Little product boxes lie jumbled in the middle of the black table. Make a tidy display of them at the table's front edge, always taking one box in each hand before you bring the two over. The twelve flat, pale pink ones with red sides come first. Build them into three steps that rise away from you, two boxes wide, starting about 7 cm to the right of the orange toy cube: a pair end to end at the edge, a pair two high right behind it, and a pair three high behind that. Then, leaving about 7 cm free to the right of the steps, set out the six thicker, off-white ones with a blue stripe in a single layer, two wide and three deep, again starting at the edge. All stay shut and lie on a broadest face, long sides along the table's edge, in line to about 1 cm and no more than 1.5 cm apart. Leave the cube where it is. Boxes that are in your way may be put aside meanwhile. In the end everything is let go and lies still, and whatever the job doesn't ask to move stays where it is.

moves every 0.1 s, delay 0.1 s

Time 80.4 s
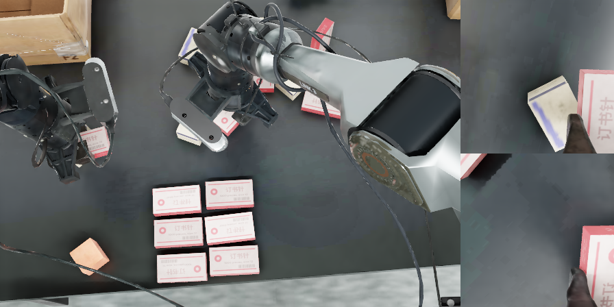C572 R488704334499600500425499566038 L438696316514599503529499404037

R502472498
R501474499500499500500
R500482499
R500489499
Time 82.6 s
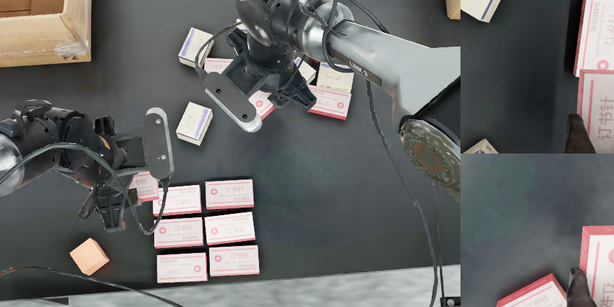C572 R503695336500600499432501573038 L460695296515599500511498401037

R503503502 L534507469500505500500
R502503502 L521514481
R502503502 L509513492
R502503502 L503510496
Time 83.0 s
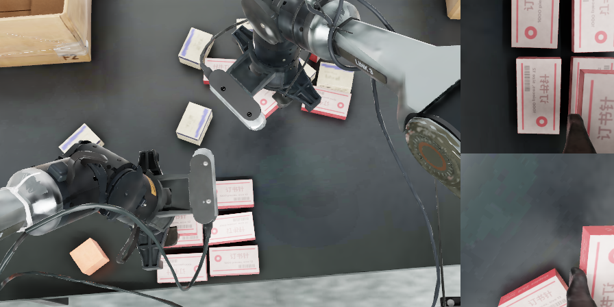C572 R503695337500600499432501573038 L470697288516599501506500400037

R502503501 L501506497
R501502500 L500505498
L500505498
L500504498
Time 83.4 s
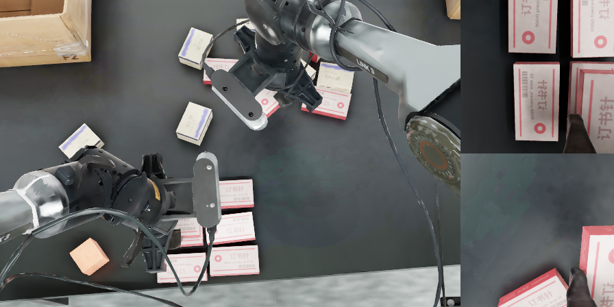C572 R503695337499600499432500574038 L470698288516599501506500400037

L500503499
hold
hold
hold
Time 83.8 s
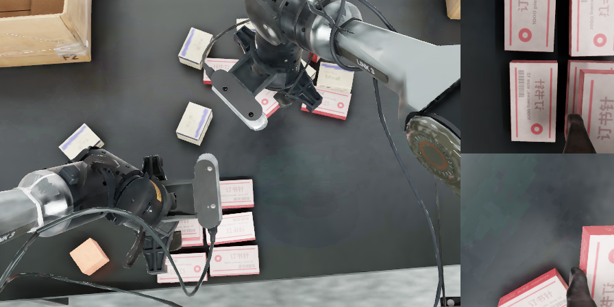C572 R503695337499600499432500574038 L470698288515599500507499400037

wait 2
L500506500501501500500
L500513500501502500500
L499517500
L499517499
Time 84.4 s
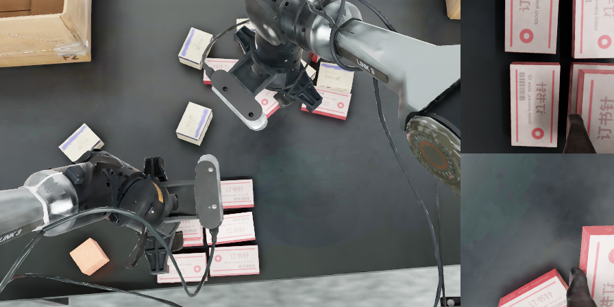C572 R503695337499600499432500574038 L470702288515599500507499400037

L499514499
L499512499
L499507499
L499503499
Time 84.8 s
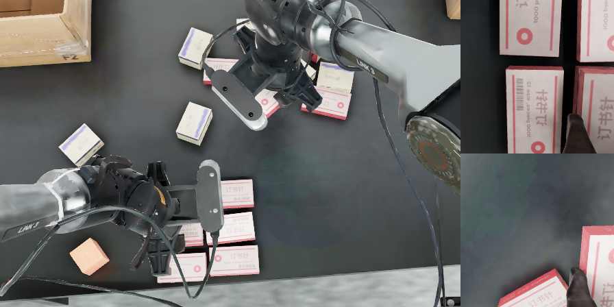C572 R503695337499600499432500574038 L470705288515599500507499400037

L499501499500501500514
L498501499
L498501499499501500496
L498501498499501501491
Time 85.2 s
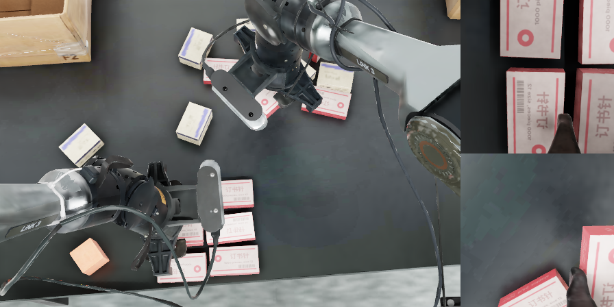C572 R503695337499600499432500574038 L470706288516599501507500400045

L499490500500502500500
L500478501501503500500
R508500495500502500500 L493474509
R515500489500503500500 L486474516501500500500
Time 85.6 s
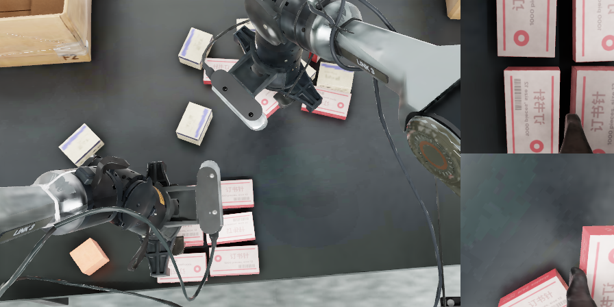C572 R504695336499600499432500574038 L470702288515599500504500400040

R526501478500508500500 L474480531501500500516
R532501471500511500500 L466483540502501499516
R533500457500518500500 L462484552503504499508
R530499447500523500500 L463483560503506498500
